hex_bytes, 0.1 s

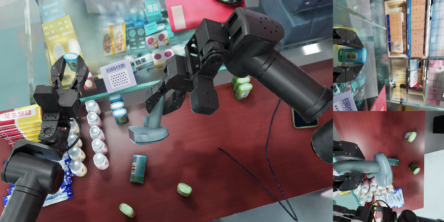R -23 816 324, -42 89 -19, -90 -43 -1, 34. L -268 861 483, 0 21 98, 100 0 0, 40. Camera 1014, 0 93 36, 100 0 0

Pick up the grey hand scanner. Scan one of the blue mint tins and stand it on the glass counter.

800800800800800800FFF7E57FD80B800800800FFF
